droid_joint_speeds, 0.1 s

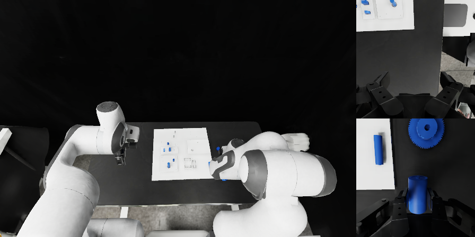R joints -16 0 10 -165 -3 165 -49, 346 -284 49, 0 -1 -100, 2 -100 1, 31. L joints 0 -40 -1 -153 0 112 45, 331 247 307, -2 1 -100, -100 1 2, 85. Camera -111 21 1093, 65 -3 -76, -2 -100 2

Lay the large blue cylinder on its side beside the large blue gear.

[0.01, 0.11, -0.04, 0.02, -0.11, 0.10, 0.07, 1.00, 0.00, 0.00, 0.00, 0.00, 0.00, 0.00, 0.00, 0.00]
